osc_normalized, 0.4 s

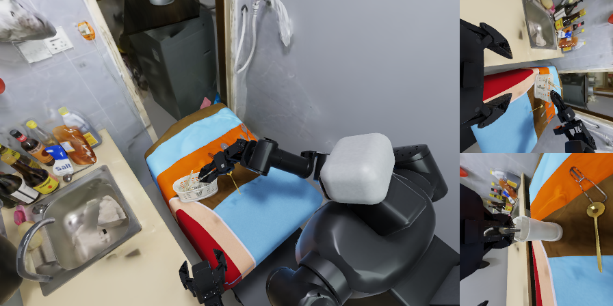R 516 165 147, 27 72 -64, -96 28 -8, 13. L 263 338 179, 77 -21 -60, -27 -96 -1, 92. Camera 84 341 1032, 44 -34 -83, -61 -79 0

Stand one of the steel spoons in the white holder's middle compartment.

[-0.003, -0.017, 0.038, -0.003, 0.002, -0.002, 0.46, 0.000, 0.000, 0.000, 0.000, 0.000, 0.000, -1.00]
